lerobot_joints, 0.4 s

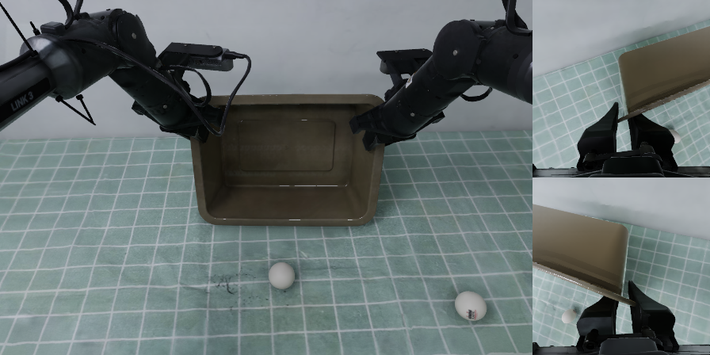R joints 15 113 -93 9 50 -5, 467 -147 144, 37 22 -90, 30 -95 -11, 13. L joints -14 116 -101 -15 56 12, 479 136 156, 36 -26 -90, -37 -92 11, 13. Camera 10 21 547, 68 1 -73, 0 -100 -2
{"right_j1.pos": 14.9, "right_j2.pos": 113.0, "right_j3.pos": -93.2, "right_j4.pos": 8.9, "right_j5.pos": 50.4, "right_j6.pos": -5.3, "right_grip.pos": 12, "left_j1.pos": -13.9, "left_j2.pos": 116.3, "left_j3.pos": -101.4, "left_j4.pos": -14.9, "left_j5.pos": 55.6, "left_j6.pos": 12.4, "left_grip.pos": 13}

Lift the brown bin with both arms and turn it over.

{"right_j1.pos": 18.3, "right_j2.pos": 94.4, "right_j3.pos": -61.7, "right_j4.pos": 10.7, "right_j5.pos": 17.2, "right_j6.pos": -13.1, "right_grip.pos": 0, "left_j1.pos": -18.6, "left_j2.pos": 94.0, "left_j3.pos": -64.0, "left_j4.pos": -14.4, "left_j5.pos": 19.5, "left_j6.pos": 13.7, "left_grip.pos": 0}
